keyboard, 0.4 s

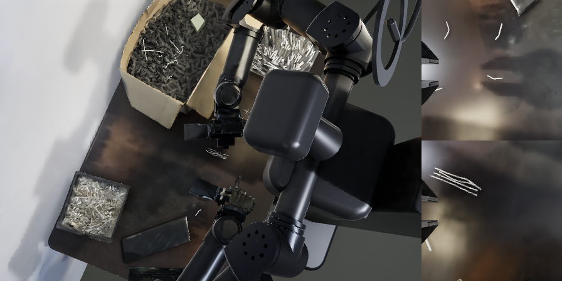R 46 1311 225, 0 100 0, -4 0 100, 22. L 64 1272 16, -1 100 0, 36 0 93, 21. Camera 1356, 0 99 17, 100 0 0

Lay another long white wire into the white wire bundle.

R> d28 w34 q11 x1
